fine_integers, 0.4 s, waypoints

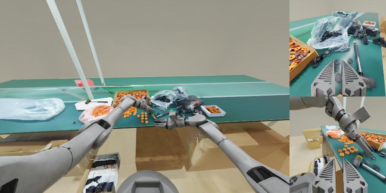R 523 -71 50, 31 84 -44, 94 -35 -1, 32. L 714 -62 43, 45 -59 -67, -80 -60 0, 29. Base. Camera 50 24 638, 84 0 -54, 0 -100 0
52251,-7100,4984,-18441,-12789,-11476,3172,71447,-6174,4255,23069,-11498,10358,2949,0,0,0

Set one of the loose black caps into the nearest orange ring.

52253,-7099,4991,-18441,-12766,-11482,3300,72171,-7286,4053,23342,-11065,10510,3084,0,0,-3
